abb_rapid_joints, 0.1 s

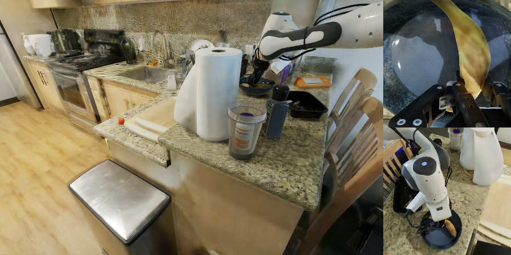R joints -26 55 21 -54 -18 122 -23, 825 -223 35, 28 -6 -96, -21 97 -12, 28. Camera 261 574 377, 69 -49 -53, -59 -80 -2
MoveAbsJ [-26.3,54.6,21.0,-53.5,-18.4,122.1,-22.7], vmax, fine, tool0;
g_MoveTo 28.0;

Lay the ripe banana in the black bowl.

MoveAbsJ [-26.4,54.1,21.0,-54.0,-18.2,121.9,-22.6], vmax, fine, tool0;
g_MoveTo 27.4;
